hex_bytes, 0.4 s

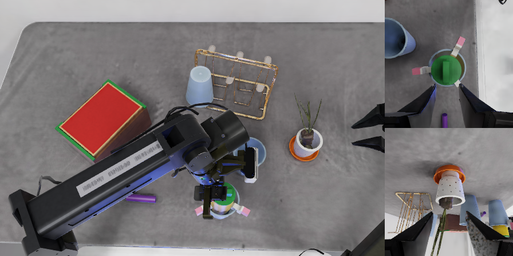R 391 724 333, -67 72 14, -20 1 -98, 41. L 36 654 186, 25 97 -5, -9 -2 -100, 30. Camera 864, -2 90 44, 100 3 0

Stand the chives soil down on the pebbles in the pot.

8117FA7F98008008008EB800800800800800800AE2
